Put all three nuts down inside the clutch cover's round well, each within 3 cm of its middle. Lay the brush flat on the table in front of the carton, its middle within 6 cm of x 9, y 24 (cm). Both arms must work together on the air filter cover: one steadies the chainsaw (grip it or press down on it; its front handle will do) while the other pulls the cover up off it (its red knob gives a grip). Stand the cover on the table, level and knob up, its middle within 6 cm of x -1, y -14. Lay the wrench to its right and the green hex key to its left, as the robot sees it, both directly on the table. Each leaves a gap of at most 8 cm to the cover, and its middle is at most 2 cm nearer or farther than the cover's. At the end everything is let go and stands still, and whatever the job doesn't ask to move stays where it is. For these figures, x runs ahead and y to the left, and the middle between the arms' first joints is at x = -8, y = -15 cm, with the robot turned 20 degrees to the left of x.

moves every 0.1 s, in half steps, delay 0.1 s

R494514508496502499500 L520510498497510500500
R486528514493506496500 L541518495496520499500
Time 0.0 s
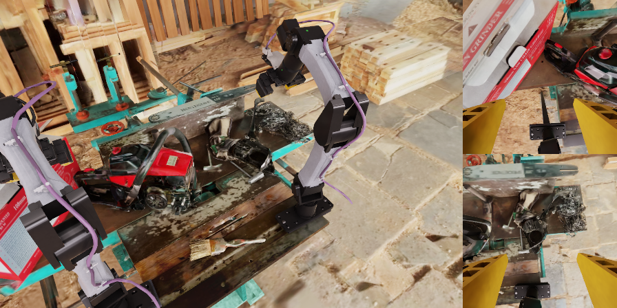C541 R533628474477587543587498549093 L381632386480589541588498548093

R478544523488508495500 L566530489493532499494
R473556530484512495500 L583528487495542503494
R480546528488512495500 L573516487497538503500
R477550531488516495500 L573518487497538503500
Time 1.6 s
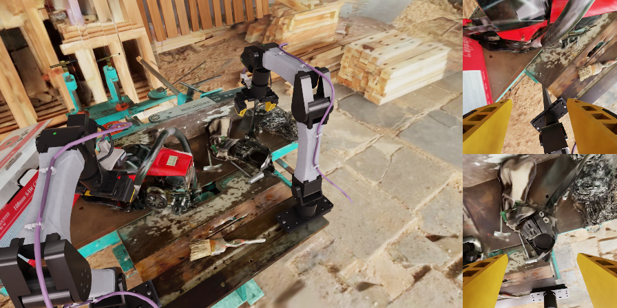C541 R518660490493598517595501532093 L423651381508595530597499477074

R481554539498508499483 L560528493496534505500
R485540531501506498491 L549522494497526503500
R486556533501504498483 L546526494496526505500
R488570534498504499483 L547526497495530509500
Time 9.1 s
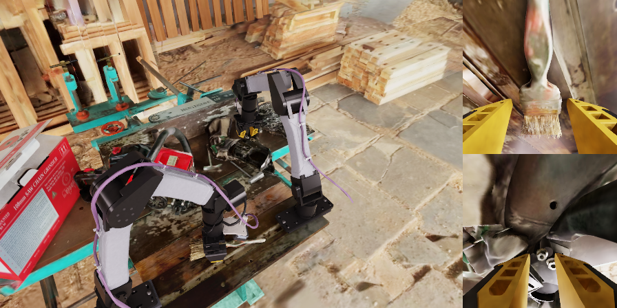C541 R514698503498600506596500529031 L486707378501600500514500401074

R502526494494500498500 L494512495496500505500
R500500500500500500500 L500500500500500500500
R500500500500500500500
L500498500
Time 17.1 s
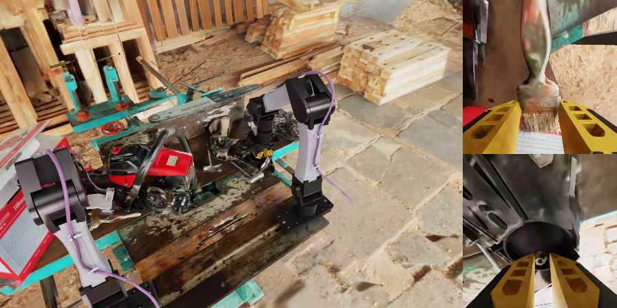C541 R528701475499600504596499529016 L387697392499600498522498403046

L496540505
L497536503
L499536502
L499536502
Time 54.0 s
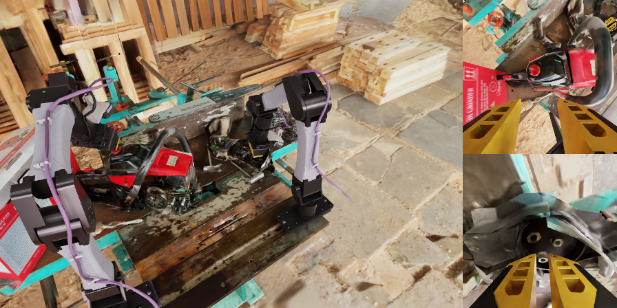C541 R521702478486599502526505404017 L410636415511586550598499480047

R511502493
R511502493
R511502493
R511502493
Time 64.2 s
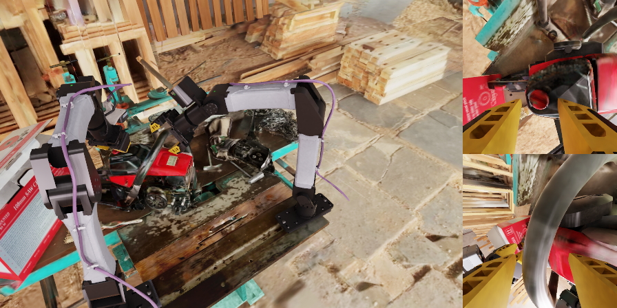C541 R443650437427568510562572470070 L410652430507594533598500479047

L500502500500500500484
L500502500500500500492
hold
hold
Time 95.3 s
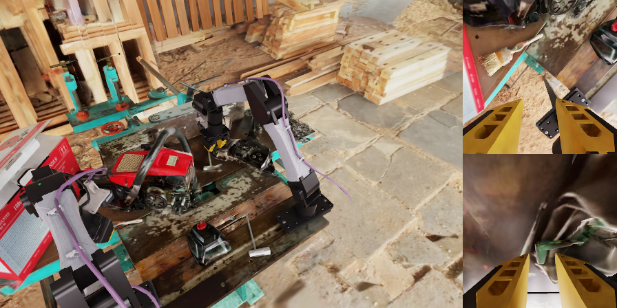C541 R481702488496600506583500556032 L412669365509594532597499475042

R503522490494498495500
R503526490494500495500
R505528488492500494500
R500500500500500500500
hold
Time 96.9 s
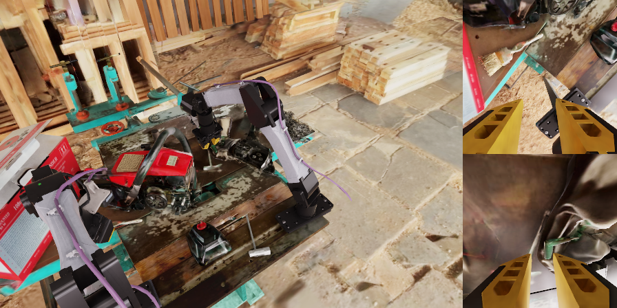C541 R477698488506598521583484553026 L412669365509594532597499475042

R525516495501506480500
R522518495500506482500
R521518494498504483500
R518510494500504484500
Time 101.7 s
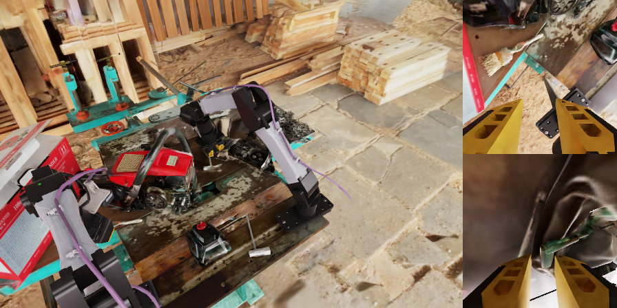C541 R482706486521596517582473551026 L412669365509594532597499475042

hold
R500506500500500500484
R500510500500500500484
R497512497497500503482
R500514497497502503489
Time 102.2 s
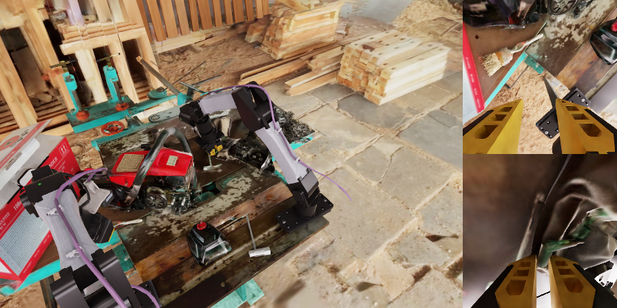C541 R482706487522596518581471551011 L412669365509594532597499475042

R500514497497502503490
R500514497497502503490
R500514497
R485502487491500511490
R472492477485500519490
R457480465478500526490
R440470453472500537490
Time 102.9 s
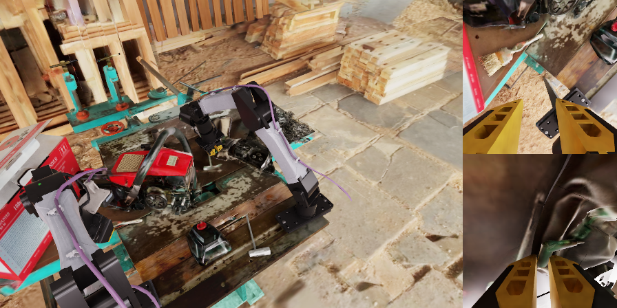C541 R482706486522596518581472551011 L412669365509594532597499475042

R437446441469500542490
R439422432467500543490
R472398418472500537490
R504380407482498529490
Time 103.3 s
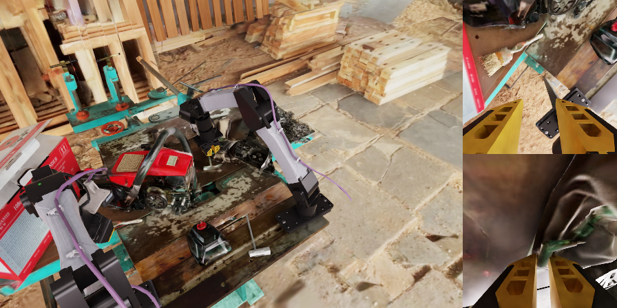C541 R479704483514598510584483552011 L412669365509594532597499475042

R533390406490498518490
R549410411495498512490
R553438419498500509490
R534462443496500507490
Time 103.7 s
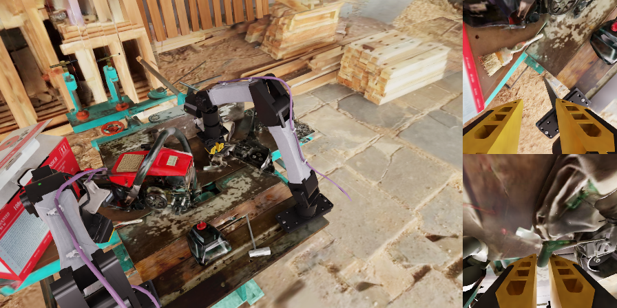C541 R484691469506600504584493553011 L412669365509594532597499475042

R529464446501500508490
R528460443502500510490
R541456430504500511490
R520454454505500512490
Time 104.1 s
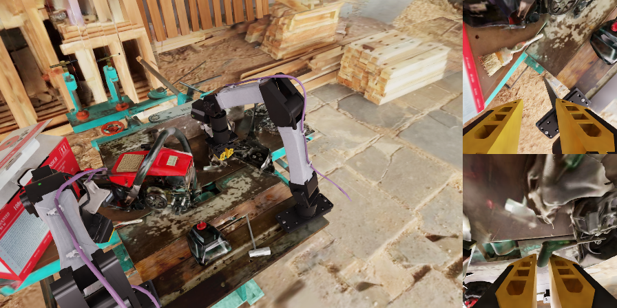C541 R493690459510599501584491553011 L412669365509594532597499475042

R515458453507498514490
R520468444505496509490
R535472423505494507490
R519468448507496511490
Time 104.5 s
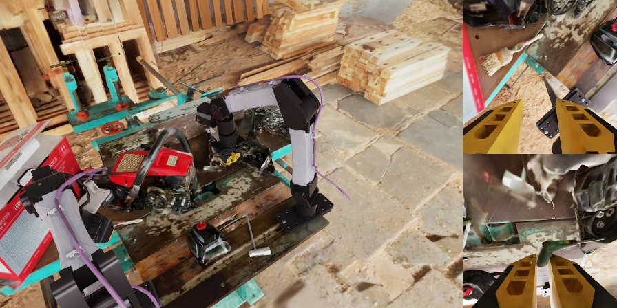C541 R497687452509600502584491554011 L412669365509594532597499475042

R515468447508490509490
R517474441508484506490
R525478419507476504490
R517476444509482505490
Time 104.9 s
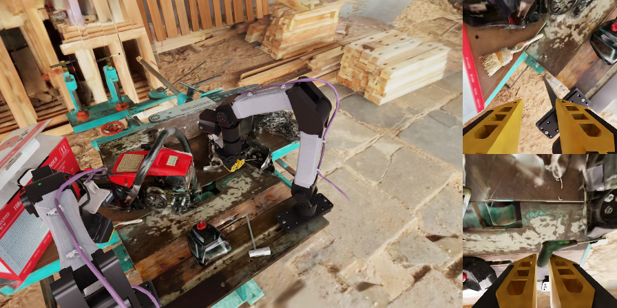C541 R501685439508600504579491560011 L412669365509594532597499475042

R516476446509484505490
R518480440509484502490
R523484421508478499490
R518482443507484501490
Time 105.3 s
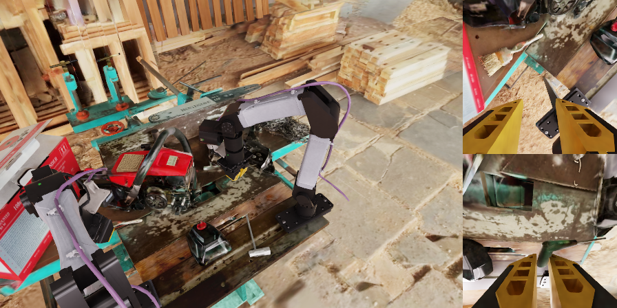C541 R502685428507599508572490569011 L412669365509594532597499475042

R520482447507486501490
R523482441507486501490
R525484422508480499490
R523482444506486502490
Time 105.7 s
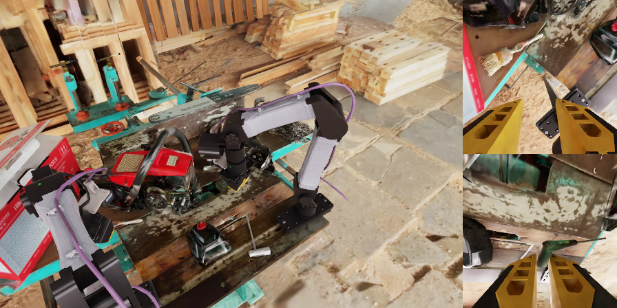C541 R504684417507599510563487577011 L412669365509594532597499475042

R522484448507488501490
R520484444507486501490
R518484424508478499490
R503486420508478499490
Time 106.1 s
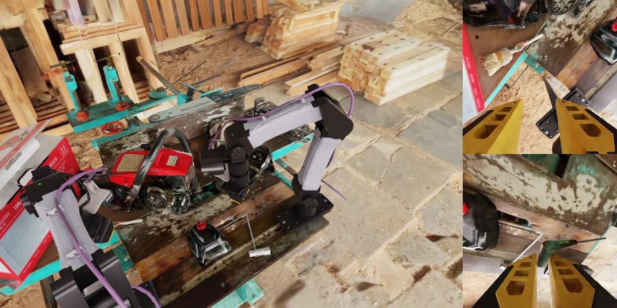C541 R505684405507599513553485583011 L412669365509594532597499475042

R487488427508480499490
R469488431508480499490
R447486438507482504490
R433486446506484505490
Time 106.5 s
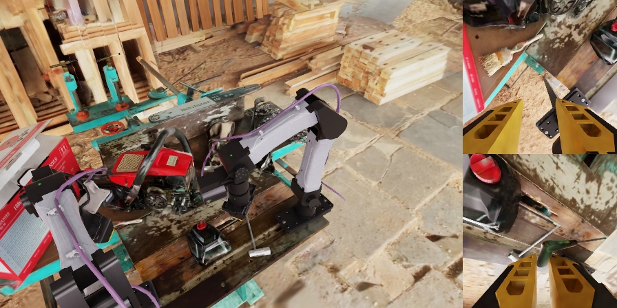C541 R504685391508598517540481590011 L412669365509594532597499475042

R426486452506486505490
R421488458506486505490
R419488460507484504490
R418488464506480502490
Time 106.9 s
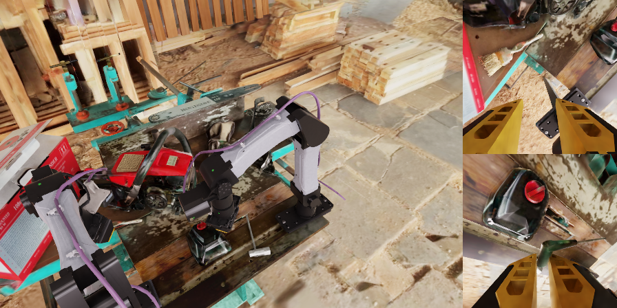C541 R492686382506598520535479591011 L412669365509594532597499475042

R447486480506484502490
R448486481506482499490
R444484477507480498490
R423486465507476501490
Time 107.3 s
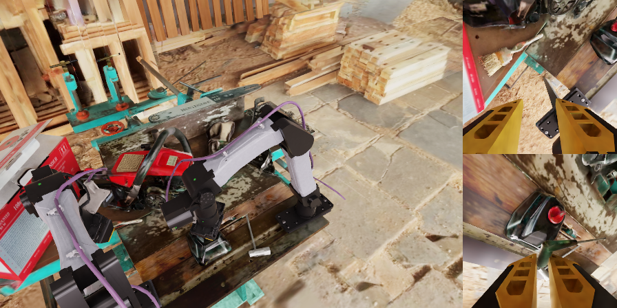C541 R481687378504598521531478593011 L412669365509594532597499475042

R448488478506480499490
R454488480507480498490
R448486478508480496490
R427488469508478499490
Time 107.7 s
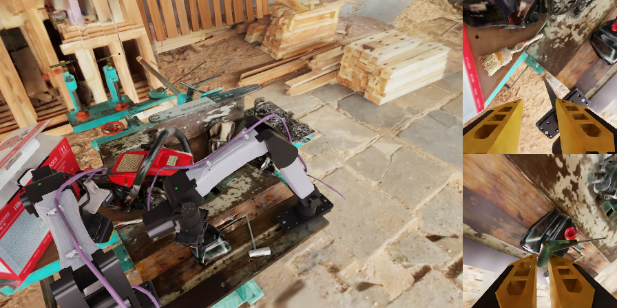C541 R471688372502597523524478594011 L412669365509594532597499475042

R432504470510476498490
R445516476509476495490
R465528486509482495490
R478536495507486495490
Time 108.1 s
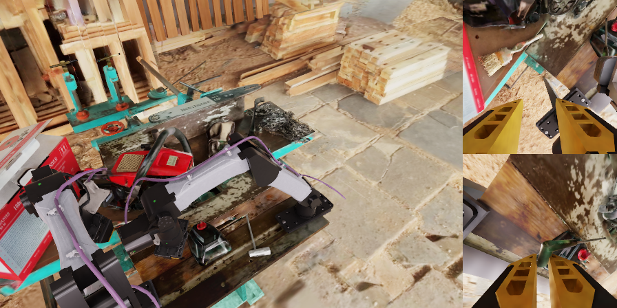C541 R458692366500597524518476596011 L412669365509594532597499475042

R489540501505490497490
R486544499503490500490
R484532497502492504490
R486538499502492504490
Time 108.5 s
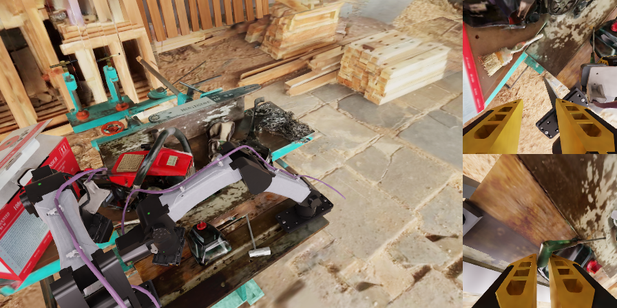C541 R457699366503596526514474595011 L412669365509594532597499475042

R486538499502494504490
R484538500502494504490
R487532500503494503490
R489528501503494503490
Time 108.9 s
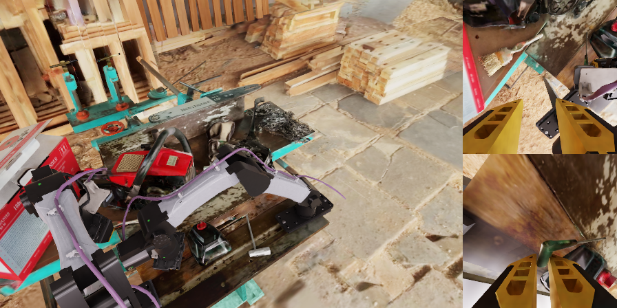C541 R457704366502596526514474595011 L412669365509594532597499475042

R487522503502494504490
R489522501502494504490
R489522501503494503490
R489526501502494501490
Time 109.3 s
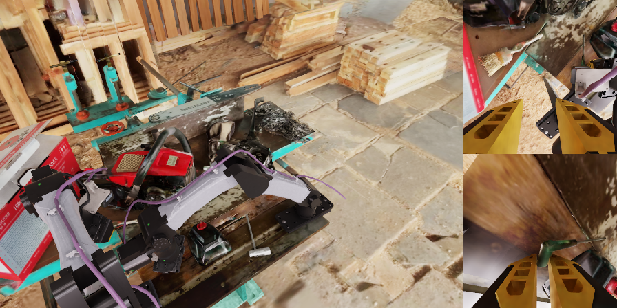C541 R456707366502596526514474595011 L412669365509594532597499475042

R489530501502494501490
R489530501502494501490
R487530503503494503490
R487530503503494503490
R489530501502494501490
R490530502502494501490
R490530502502494501490
R490530502
R492530504
R492530504
R492530504
R492530504
R492530504
R492530504
R492530504
R492530504
R492530504
R492530504
R492530504
R493520502502496501516
R493510502502496501516
R496484502502496501514
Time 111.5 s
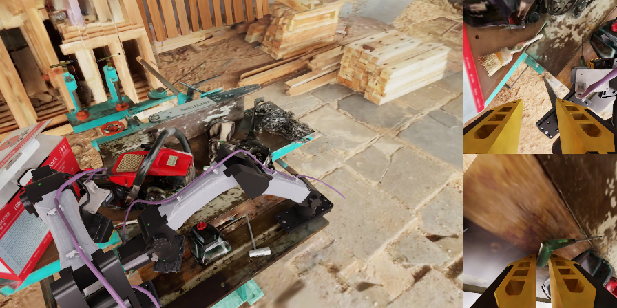C541 R456706367502596528513472595019 L412669365509594532597499475042

R495460491
R502418491495496503500
R512374495495496503500
R541376507490508502500
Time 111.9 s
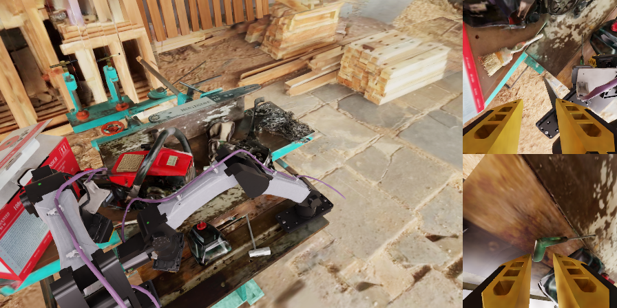C541 R456704367502596529513471595026 L412669365509594532597499475042

R564380519486518507500
R573400521482524509500
R579426526482528509500
R573450524480532512500
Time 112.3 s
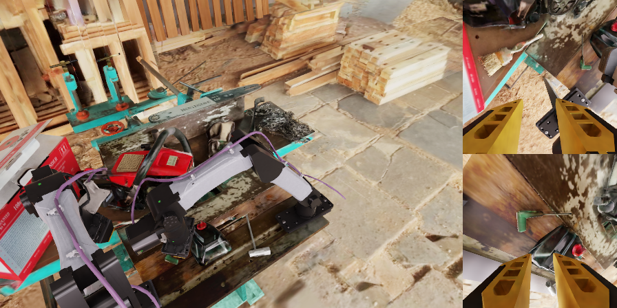C541 R465691371503596527519473594026 L412669365509594532597499475042

R575464522479534514500
R566462520475536518500
R559458520472536521500
R559458520474536523500
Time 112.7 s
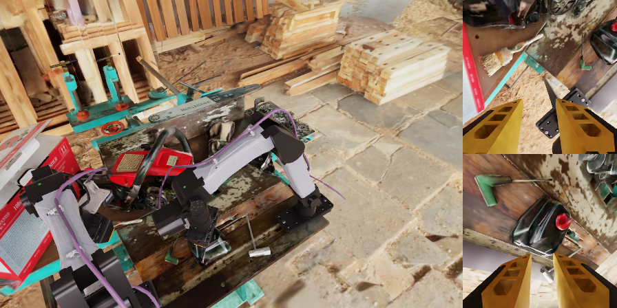C541 R481688377506597523533476591026 L412669365509594532597499475042

R561462524474538523500
R561466527474538520500
R557470526475536518500
R549472535475538518500
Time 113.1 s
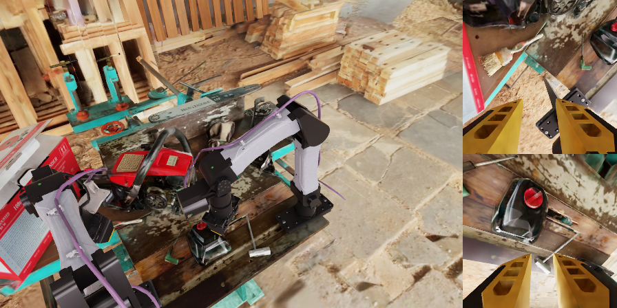C541 R493685383503599515550485585026 L412669365509594532597499475042

R545476542475542518500
R532480537479536516500
R523482542483538514500
R516486547487540513500
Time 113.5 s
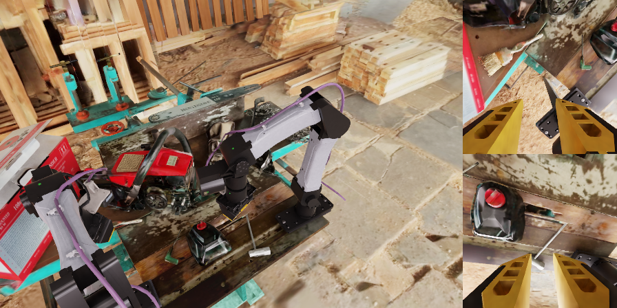C541 R501683392501600508567493574026 L412669365509594532597499475042

R512490564490548510494
R507490573491550511494
R500488547491534511500
R499490548492532509500
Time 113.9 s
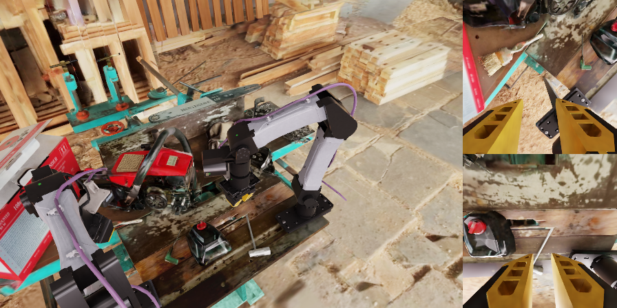C541 R504683404501600507584495555021 L412669365509594532597499475042

R494492555492534509500
R494492549492530509500
R494494555494532511494
R490496559494532511494
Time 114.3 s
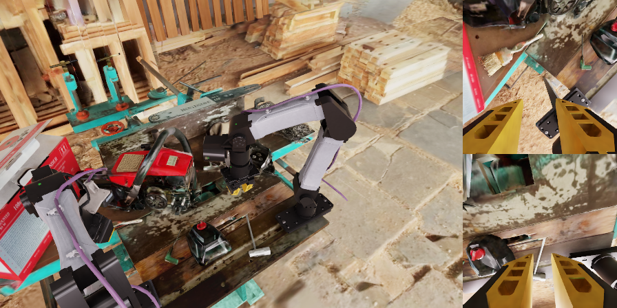C541 R504683414503600506592496538019 L412669365509594532597499475042

R491496549495528509500
R487498557495530509500
R483500561497532510500
R481496554497528510500
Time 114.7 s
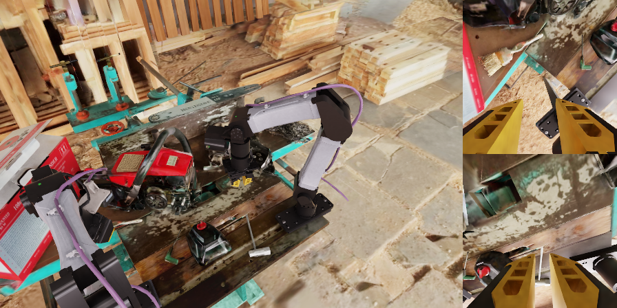C541 R505685423504600504598495521015 L412669365509594532597499475042

R472494562500530513494
R461490569501534514494
R460488558500528516500
R455490564502532517500
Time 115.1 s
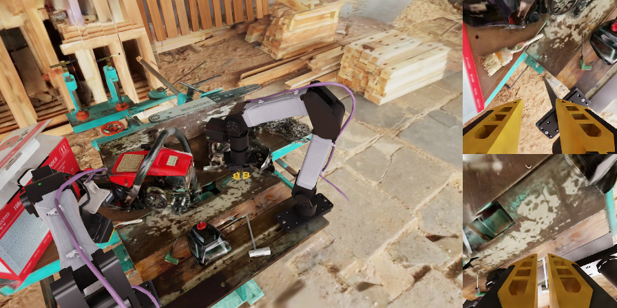C541 R506687433506600503600494503009 L412669365509594532597499475042

R451492569502536517500
R452490559502530517500
R445494564501532521500
R438496566501532524500
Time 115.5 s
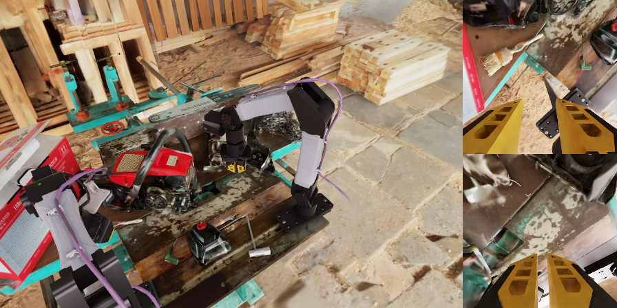C541 R502689443506600502599495486009 L412669365509594532597499475042

R436496566501530524500
R429500571501534527500
R421500568501534527500
R421498565501532527500
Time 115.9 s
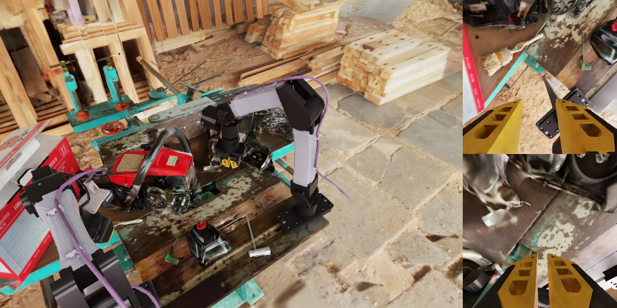C541 R497691452502600501595499470009 L412669365509594532597499475042

R417500567501534527500
R419500568501536527500
R420498566501534527500
R428504560501532524500
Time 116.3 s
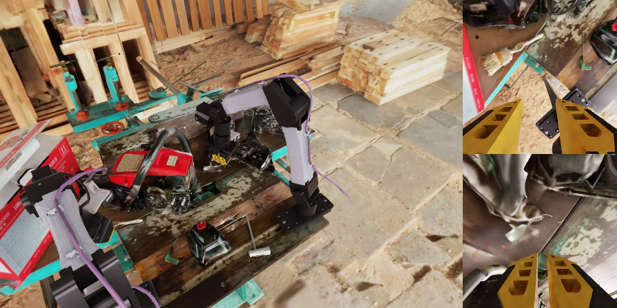C541 R488695460496600501589504454009 L412669365509594532597499475042

R438504550499528520500
R447504542499524520500
R454500534499518517500
R464500525499512514500
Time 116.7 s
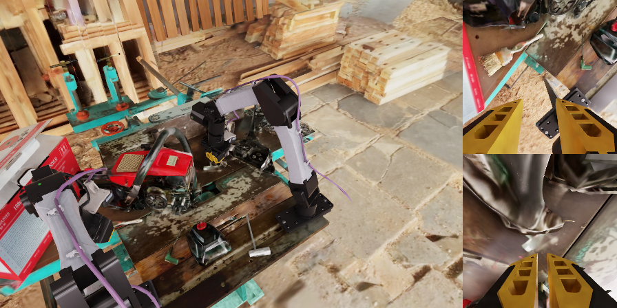C541 R482699466493600501582507443009 L412669365509594532597499475042

R468498520498506512500
R475500515498504512500
R477500515498502509500
R477500515498502509500
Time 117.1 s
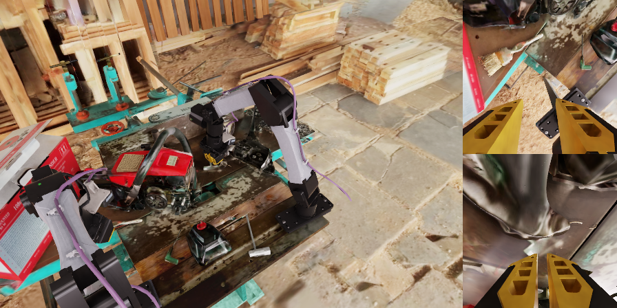C541 R481702467493600500580505440009 L412669365509594532597499475042

R477502515498502509500
R480498515498502509500
R477492515500502510500
R476486517501502511500
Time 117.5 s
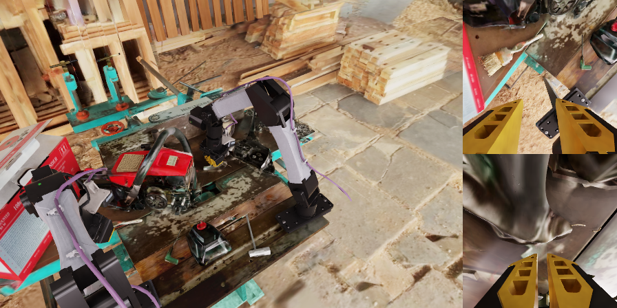C541 R481704467495600498580503440009 L412669365509594532597499475042

R477484515501500511500
R477484515501500511500
R477484515501500511500
R479484514501500511500
R479484514501500511500
R479486514501500511500
R479486514501500511500
R479486514501500511500
R479484514501500511500
R479486514501500511500
R481486513500500510500
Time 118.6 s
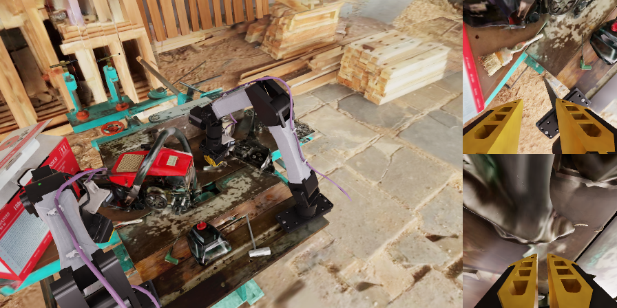C541 R480704467495600499580503439009 L412669365509594532597499475042

R484488510501500508500
R486488511501500508500
R487490510501500508500
R487490510501500508500
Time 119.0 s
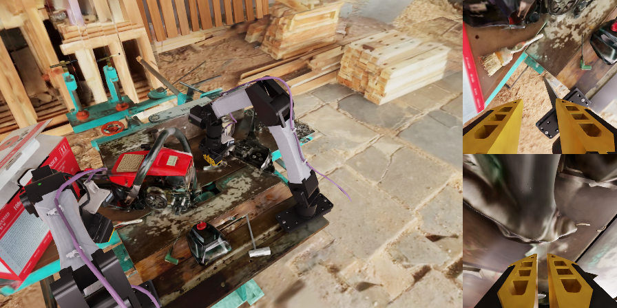C541 R480704468494600499579504439009 L412669365509594532597499475042

R485490509501500508500
R485490509499500507500
R486490507499500507500
R486490507499500507500
R488490508499500507500
R488490508499500507500
R488490508499500507500
R488490508499500507500
R489498507499500504500
R492508504
R500516503497498500500
R505520504496498499500
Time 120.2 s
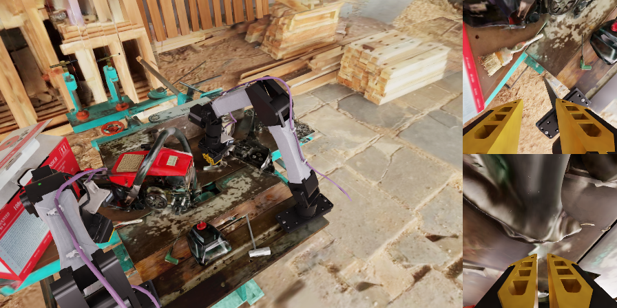C541 R479704468492600498579505439009 L412669365509594532597499475042

R511514512
R513508519
R512500523
R511498524
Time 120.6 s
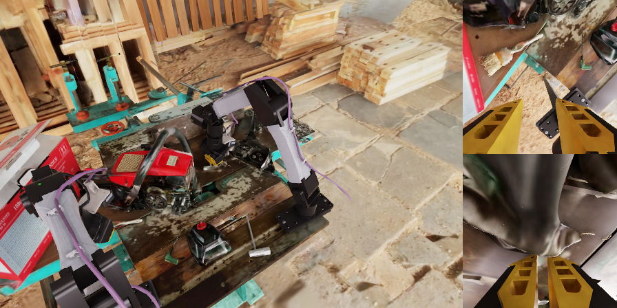C541 R481706470493600496578503437009 L412669365509594532597499475042

R511498522
R510500519
R510500516
R509500515
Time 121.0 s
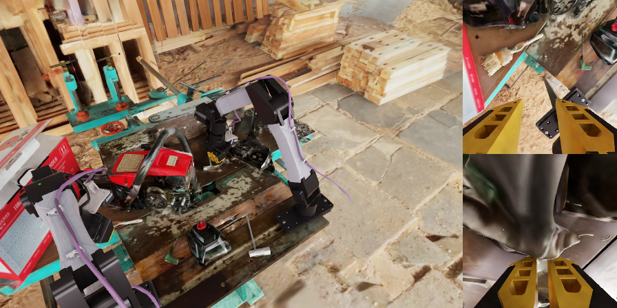C541 R483706474493600497578504437009 L412669365509594532597499475042

R509498515
R509498515
R507498511
R505498504
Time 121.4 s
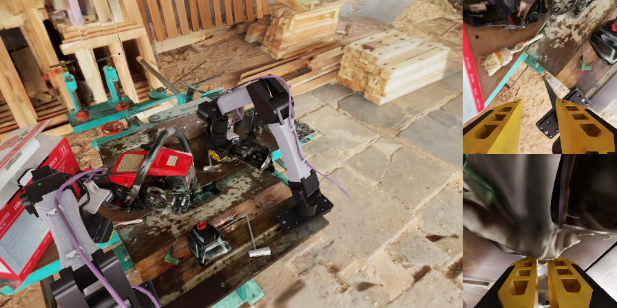C541 R485706477492600497578504437009 L412669365509594532597499475042

hold
hold
hold
hold
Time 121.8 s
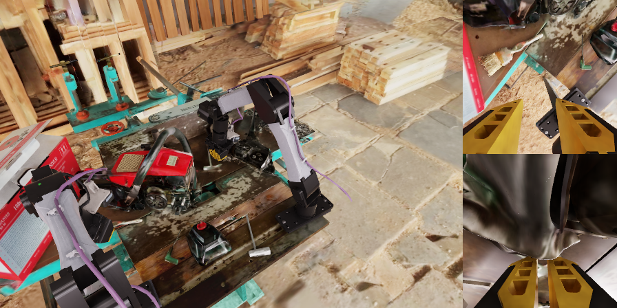C541 R485706477492600497578504438009 L412669365509594532597499475042

hold
hold
R504500495
R504500495
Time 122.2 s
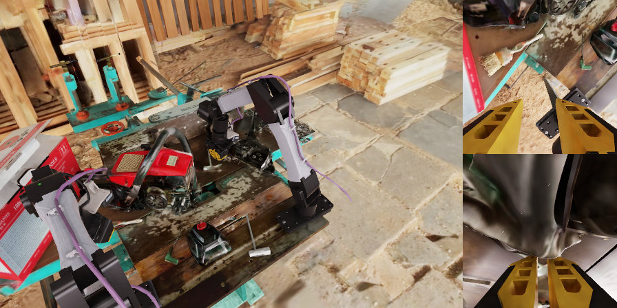C541 R485706477492600497579505439009 L412669365509594532597499475042

R503502497
hold
hold
hold
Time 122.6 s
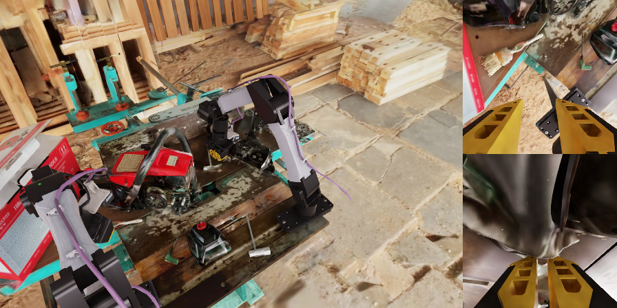C541 R485706477492600496579504439009 L412669365509594532597499475042

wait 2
R492498488
R482496475
R479488465
R479478457
R497440459
R518404466
R538382472508492499510
